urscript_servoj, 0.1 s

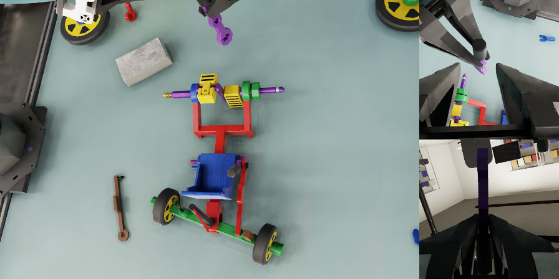R joints -41 13 4 73 96 83, 97 -55 291, -84 48 -25, -53 -81 24, 7. L joints 16 -10 9 -20 37 9, 94 0 348, 6 -82 -57, -96 -20 19, 30. Camera -244 -205 707, 34 29 -89, 10 -96 -27
servoj([-0.7153, 0.2314, 0.0688, 1.2824, 1.6822, 1.4567]) # right
rq_move(229) # right
servoj([0.2860, -0.1774, 0.1583, -0.3506, 0.6382, 0.1540]) # left
rq_move(140) # left

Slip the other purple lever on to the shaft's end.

rq_move(255) # right
servoj([0.2753, -0.1469, 0.1340, -0.3311, 0.6411, 0.1338]) # left
rq_move(138) # left
